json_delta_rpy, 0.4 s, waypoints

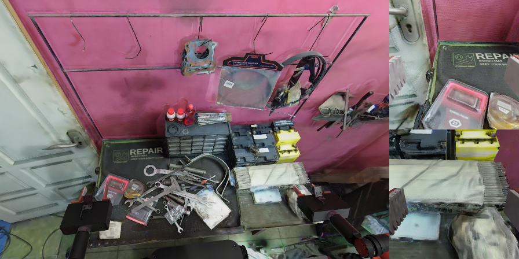R 368 -417 187, 80 -3 -60, -1 -100 3, 70. L 443 400 194, 94 -1 -34, 0 -100 2, 70. Base. Camera 119 119 1045, 55 -12 -83, -12 -99 6

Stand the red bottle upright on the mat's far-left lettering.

{"base": {"forward": 19.6, "left": -1.4, "turn_left": -0.2}}
